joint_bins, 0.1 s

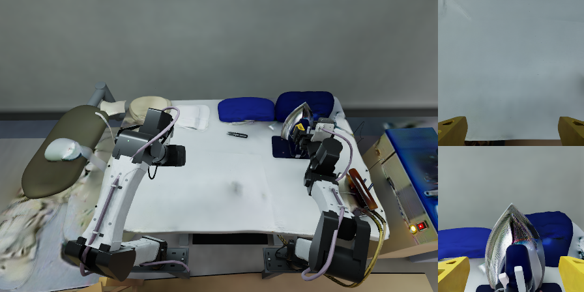R joints -15 75 36 32 -11 0, 410 -314 231, 99 -6 -13, -6 -100 -4, 70. L joints -15 76 89 -81 -5 -14, 267 186 269, 40 0 -92, 0 -100 0, 70. Camera -110 3 926, 54 2 -84, 0 -100 -2

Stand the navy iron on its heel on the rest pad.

done
